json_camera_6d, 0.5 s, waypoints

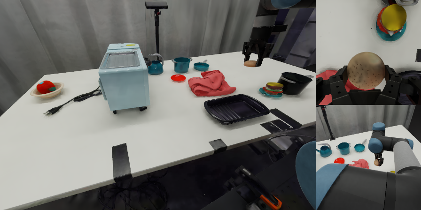R 476 -215 646, 7 86 51, 24 48 -84, 60. Camera 379, -3 -80 -60
{"arm": {"position": [0.476, -0.215, 0.646], "rotation": [0.968, -0.182, 0.172, 0.240, 0.483, -0.842], "gripper": 0.060}}

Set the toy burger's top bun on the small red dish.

{"arm": {"position": [0.243, -0.244, 0.775], "rotation": [0.734, -0.426, 0.529, 0.677, 0.402, -0.616], "gripper": 0.020}}
